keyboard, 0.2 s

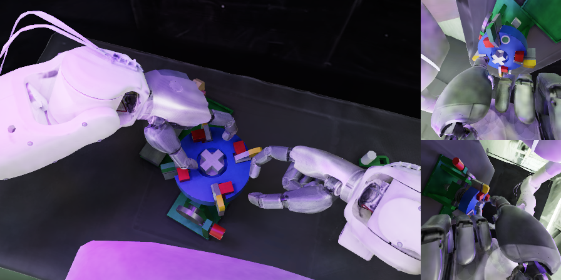R 72 543 154, -80 58 -14, -14 -42 -90, 36, tips -47 -71 200, -43 -113 200, -21 -75 99, -2 -79 92, 15 -87 82. L -10 548 223, 22 95 -22, 72 0 70, 61, tips -54 64 200, -54 137 201, -20 75 102, 0 77 96, 19 83 84. Camera 796, 0 92 40, 100 0 0

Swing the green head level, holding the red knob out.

R> d3 f4 s6 k3 e1 z2 L> x1
